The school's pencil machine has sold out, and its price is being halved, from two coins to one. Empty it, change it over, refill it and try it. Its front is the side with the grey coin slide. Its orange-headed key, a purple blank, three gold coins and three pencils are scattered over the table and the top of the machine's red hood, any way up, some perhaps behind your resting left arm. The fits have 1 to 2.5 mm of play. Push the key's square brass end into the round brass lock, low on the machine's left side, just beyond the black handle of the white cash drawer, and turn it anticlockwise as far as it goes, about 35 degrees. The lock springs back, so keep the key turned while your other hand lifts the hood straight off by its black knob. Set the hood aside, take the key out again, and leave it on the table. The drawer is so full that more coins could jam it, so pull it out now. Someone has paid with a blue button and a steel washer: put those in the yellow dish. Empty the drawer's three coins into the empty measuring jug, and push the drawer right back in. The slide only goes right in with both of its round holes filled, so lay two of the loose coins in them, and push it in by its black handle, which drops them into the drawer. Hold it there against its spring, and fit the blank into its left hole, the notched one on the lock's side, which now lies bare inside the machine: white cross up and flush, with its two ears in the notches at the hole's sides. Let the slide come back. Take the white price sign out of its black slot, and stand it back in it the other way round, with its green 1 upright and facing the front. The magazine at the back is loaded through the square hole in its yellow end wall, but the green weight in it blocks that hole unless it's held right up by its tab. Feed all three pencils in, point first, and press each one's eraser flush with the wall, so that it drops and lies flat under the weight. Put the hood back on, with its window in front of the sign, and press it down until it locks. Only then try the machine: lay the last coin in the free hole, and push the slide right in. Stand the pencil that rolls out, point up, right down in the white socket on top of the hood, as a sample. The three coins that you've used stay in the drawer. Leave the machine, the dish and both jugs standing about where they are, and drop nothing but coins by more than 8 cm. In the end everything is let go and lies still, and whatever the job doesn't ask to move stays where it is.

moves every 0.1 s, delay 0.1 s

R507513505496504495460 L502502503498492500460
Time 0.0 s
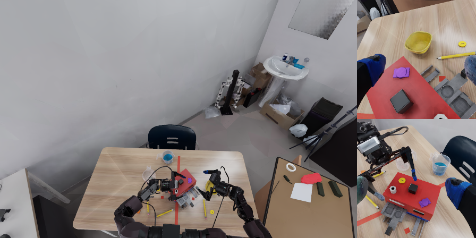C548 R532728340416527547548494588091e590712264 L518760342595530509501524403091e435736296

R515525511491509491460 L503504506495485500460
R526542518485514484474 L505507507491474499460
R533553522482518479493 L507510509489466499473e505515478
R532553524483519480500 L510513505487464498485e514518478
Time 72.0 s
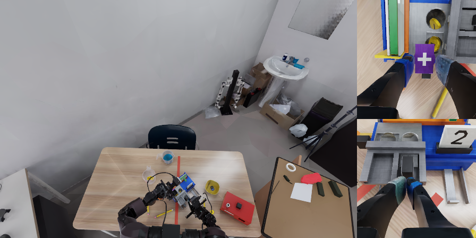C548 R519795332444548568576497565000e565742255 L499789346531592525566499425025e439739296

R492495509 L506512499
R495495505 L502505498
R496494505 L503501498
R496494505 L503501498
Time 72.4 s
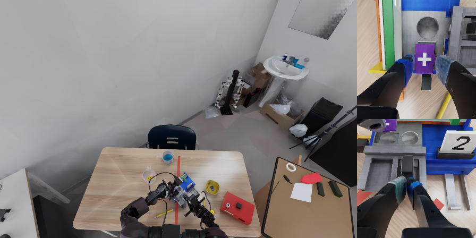C548 R517795334444548568576497565000e564743256 L500792347532591526565499424025e442739297

R496494505 L503501498
R496494505 L502501498
R496494505 L501501498
R496494505 L501501498
R496494505
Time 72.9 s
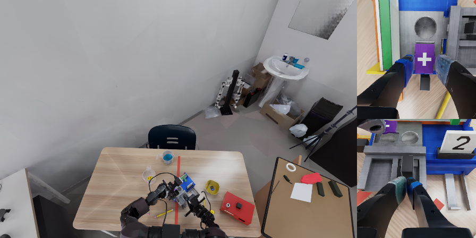C548 R517795334444548568576497565000e564743256 L501793346532591525564498423025e442739297

R496494504
R496494504
R496494504
R496494504 L500505500
R496494504 L499509501501501501490
R496494504 L498511500
R496494505 L499510499
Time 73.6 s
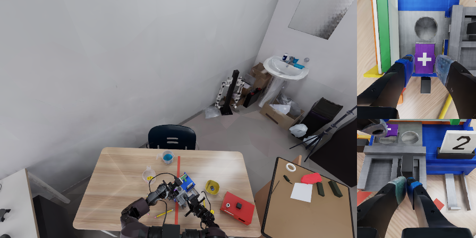C548 R517795334444548568576497565000e564743256 L501795347532591526564499423025e442740296

R496494505 L500506499499500500514
R496494505 L500503499499500500508
R496494504 L500501499500500500506
R496494504
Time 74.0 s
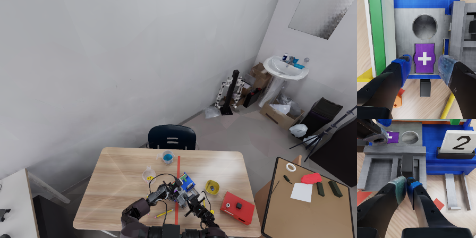C548 R517795334444548568576497565000e564743256 L501797346532591525563499423031e443740296

R495494504
R495494504
R495493504 L498494501
R495493504 L497486503
R495494504 L498488503
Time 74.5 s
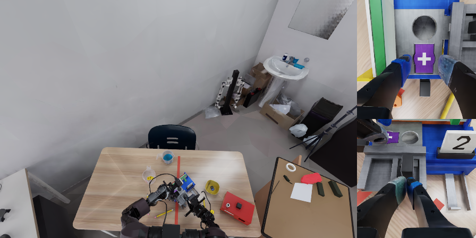C548 R517795334444548568576497565000e564743256 L501796346532591525563499422031e443740296

R495494504 L499493503
R495494504 L498497503
R495493504 L498498502
R496494504 L498498502
R495494504 L498498502
R495493504 L499498502
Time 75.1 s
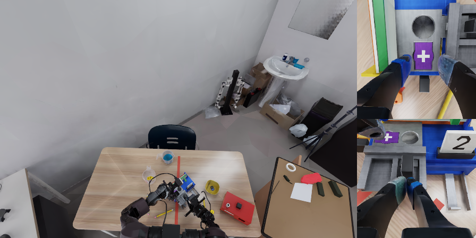C548 R517795334444548568576497565000e564743256 L501794346532591525563499422031e442740296

R495494504 L500499502
R495494504
R495493504
R495493504
R495494504
R495494504 L496489496
R495494504 L492478493
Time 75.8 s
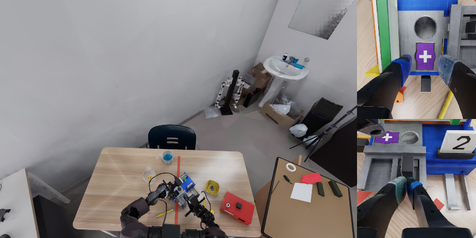C548 R517795334444548568576497565000e564743256 L501793346532591525563499422031e441739296

R503494496501501502500 L490474492
R511494488 L488477492
R517495482 L492487495
R520497480 L496497499
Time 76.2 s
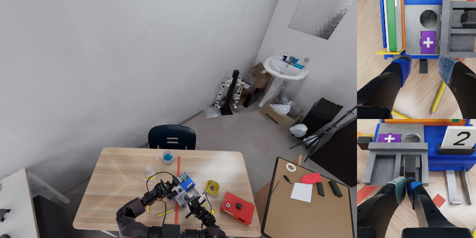C548 R519795331444547568576498565000e565741254 L498784343533591525563499422031e437738296

R521498480 L498501499
R522498479
R520497481
R518496483
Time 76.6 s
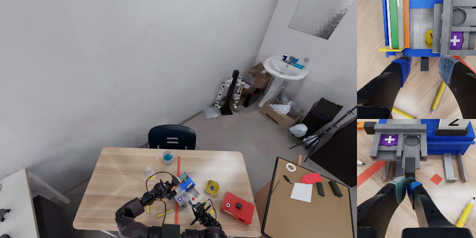C548 R526794322443546568576498565000e570737248 L497783343533591525563499422031e436737295

R511497491
R506498497
R503498501
R503498502
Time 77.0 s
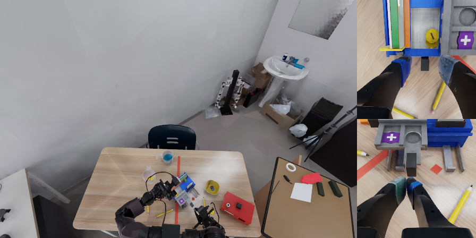C548 R529794318443546568576498565000e572734246 L497783343532591525563499423031e436737295

R502498502
R502498502
R502499501
R502500501
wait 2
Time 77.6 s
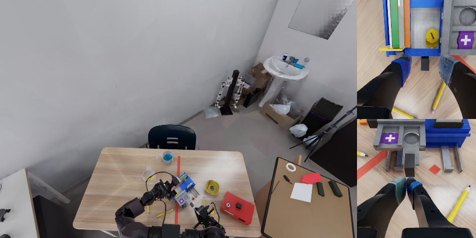C548 R529794319443546568576498565000e573733247 L497783343532591525563499423031e435737295

hold
R499490511494501494540 L494498500
R497479521487501488540 L488497499
R490468542480499482540 L484496500
R487467556473499476530 L485496500
R485473569472499473516 L489491494505504494500
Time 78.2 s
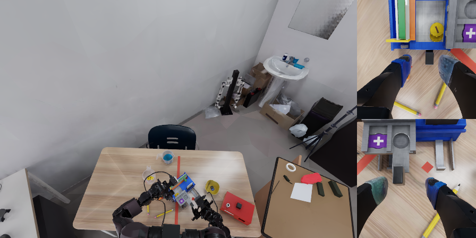C548 R530789327456572554577499563049e573735254 L493782343532591525563499423031e432735293

R480478575469498472506 L492485488509509488500
R483483567473498475500 L488478475514515482500
R484483558477497478500 L483472468518519477500
R486483540487497486500 L477471461519521476500
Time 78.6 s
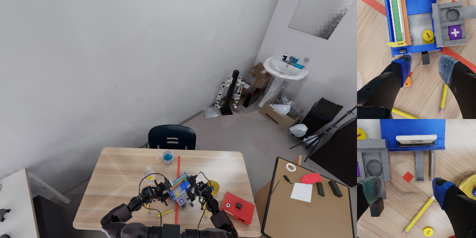C548 R528787345479594527578500563060e562741281 L491772338558575532548500412031e421730284

R490487521496497495500 L474473460519521477500
R498498504e502492510 L477476461517521478500
R500502498e506494504 L479476462517520478500
L483483471512515484500
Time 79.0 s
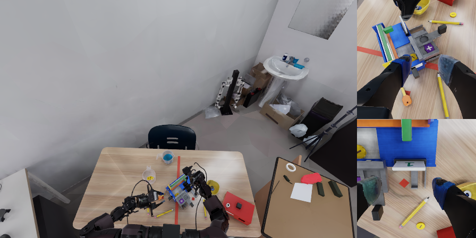C548 R524783353485597518576500565060e555738296 L485758324588539527523514404031e409715272

L488490479508511490500
L494496490504505495500
L497500497
hold
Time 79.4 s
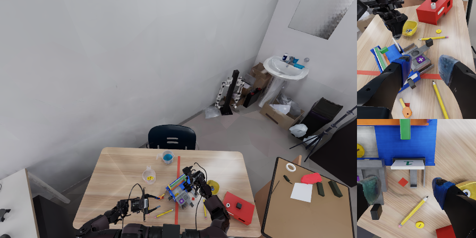C548 R524783353485597518576499565060e556737296 L481754317595525518513521403031e408711270

hold
hold
hold
R499507501
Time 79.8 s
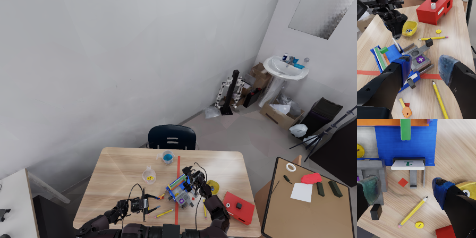C548 R524783353485597519576499565060e556737297 L480754317595525518513521403031e408711270

R498514501
R499518501
R496517501
R496516500
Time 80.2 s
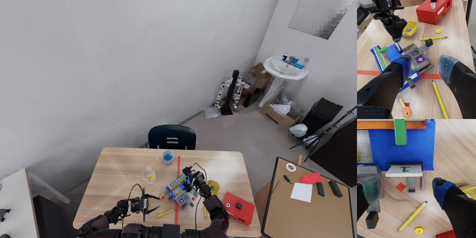C548 R524787354486597520577498564060e555737297 L480754317595525518513521403031e408711270

R496515501
R497509500499499500460
R499504499499499500460
R499500500500500500460
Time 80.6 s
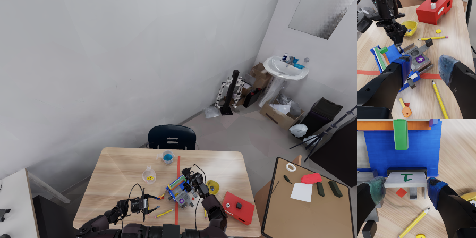C548 R523792354485597518576499565046e553738297 L480754317595525518513521403031e408711270

R500500500500500500460
R500500500500500500460
R500500500500500500460
hold
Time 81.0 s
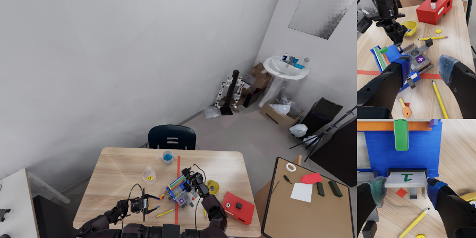C548 R523792354485597518576499565045e553737297 L480754317595525518513521403031e408711270

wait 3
R501491500
R501481500
R499477499507497500490
R497479496514494500490
R495484489525488498490
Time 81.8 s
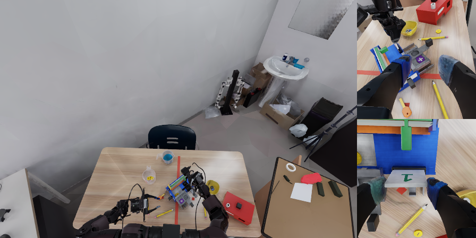C548 R522785354485596524574495567045e556738295 L480754317595525518513521403031e408711270

R493487484534483497490
R490489477536479497490
R490490475536478497490
R491490475535475496490
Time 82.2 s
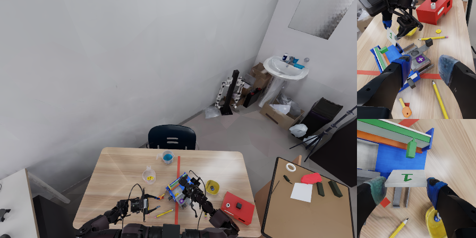C548 R519778351479574564556456570045e567739281 L480754317595525518513521403031e408711270

R491492474532473494490
R491491475529470493490
R491490476528468492490 Le499496505
R493490478525466490490 Le499496505
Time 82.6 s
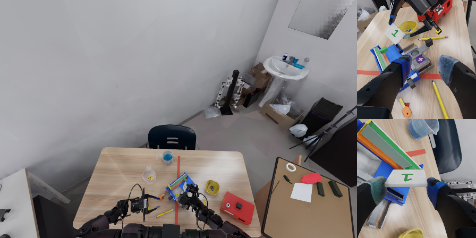C548 R514773343453541579525421556045e577733271 L480754316595525518513521403031e408711270

R495493479522465488490
R496490482519463486490 L500498502
R496489483517463484490
R495488484514463482490
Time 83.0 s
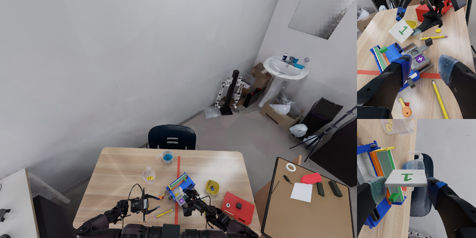C548 R510768334422529556487406531045e583726272 L480754316595525518513521403031e408710271

R493487482511462481490
R493485484509463479490 L508502502
R493484485507464477490 L517503504
R493484486505466477490 L523504504
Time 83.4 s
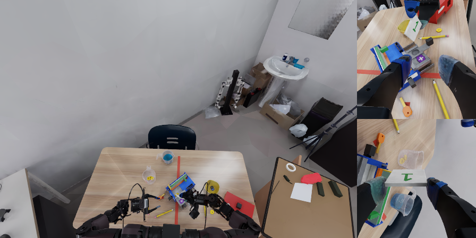C548 R508765327415550514450414502045e584721280 L481754317595526518513521403031e408711271

R491483487504468479490 L525503503
R492486491503476485490 L523504503
R493489494503484490490 L521503503e506513510
R497496496501492495490e493501509 L514501501e503506508
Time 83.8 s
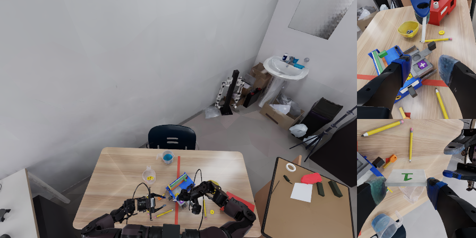C548 R506760322431571486433430475045e580718291 L489756319595526519513521403031e410717273

R498498498500497499490e497503502 L506499501
R498499499 L502498501
hold
hold
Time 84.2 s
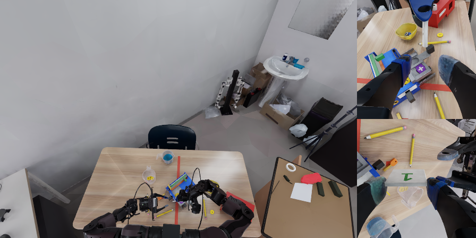C548 R505759322434573483432432472045e579718293 L491757319595525518513521403031e411719274

L508502501
L516505502500499498500
L520505503
L521506502
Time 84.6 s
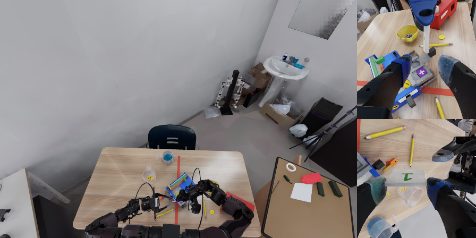C548 R505759322434573483432432472045e579718293 L495757320595524519514521403031e412721275

L519504503
L517503503
L510503502500500500469
L504502501500500500469
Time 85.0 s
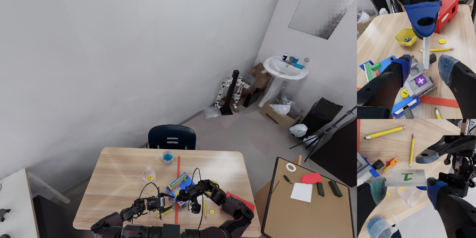C548 R505759322434573483432432472045e579718293 L501759321595523519514520403025e416726277

L501502500500500500482
hold
hold
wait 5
R500499500500500500520
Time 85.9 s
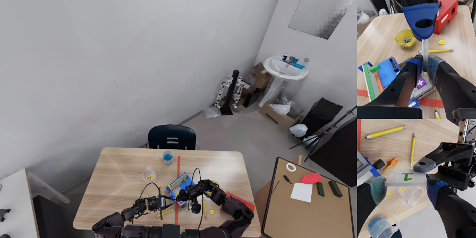C548 R505759322434573483432432472045e579718293 L502759321596522519514520403005e416727277

R500499500500500500520
R500500500500500500517
L501498498
L501498498
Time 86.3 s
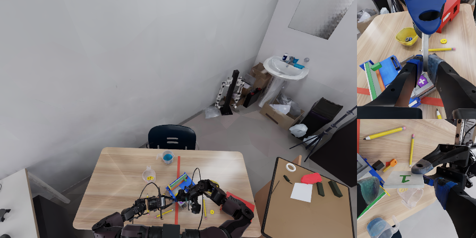C548 R505759321434573482432432472064e579718293 L502759321595523520515521403005e416727277

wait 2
R507492502
R514484504
R517480506
R517482507
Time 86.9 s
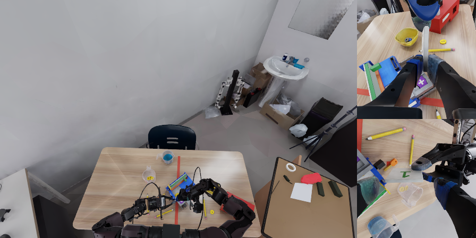C548 R508756322434573482432432472064e580717292 L502759321595523519515521403005e416727277

R510489504
R505495503
R501498501
R501498501
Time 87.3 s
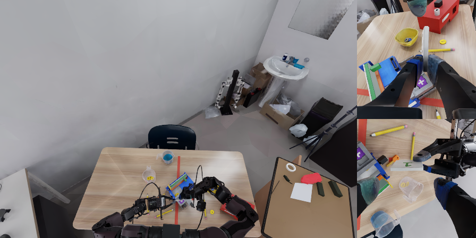C548 R511752323434573482432432472064e582715291 L502759321595523519515521403005e416727277

R501498501
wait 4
R498500501499505508500 L498499503503495496497
R496499502497510516500 L495497507506491491497
R496500502494518525500 L493500507508488488497
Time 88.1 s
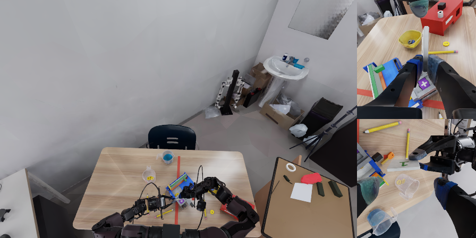C548 R510751323428567485437427474064e583715289 L502758322595518524519523405005e416728276

R494499504492523532500 L493502509508486488497
R495501504489526534500 L494502507508485487497
R494501505486527534500 L494500508509485487497
R494502504480529529500 L494501508508486487497
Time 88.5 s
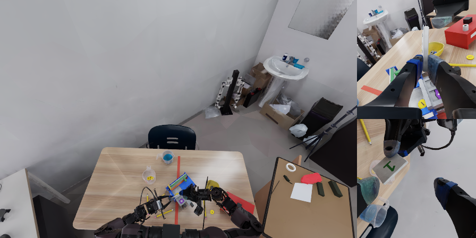C548 R507748326404526508473404497064e586718278 L499757326590497543542530414005e419732272

R493503503475529526500 L493500509508485486497
R491500501472528522500 L493500509509485486497
R491499501468527518500 L494500509509485487497
R490498501464524513500 L494499510509485487497
